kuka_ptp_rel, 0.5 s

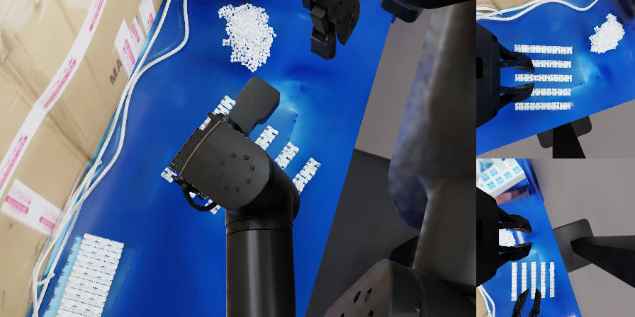R joints -14 -74 64 -137 44 -7 70, 127 -213 151, -17 5 -98, 32 95 0, 25. L joints -16 25 -71 -105 -51 50 -71, 224 11 32, -6 -16 -99, -95 32 0, 30. Camera 131 246 987, 9 -27 -96, -95 -32 0

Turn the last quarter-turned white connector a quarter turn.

R: GRIP(25.2)
L: PTP_REL {A1 0.53, A2 -1.06, A3 0.28, A4 3.33, A5 1.24, A6 -1.79, A7 2.69}
L: GRIP(29.0)
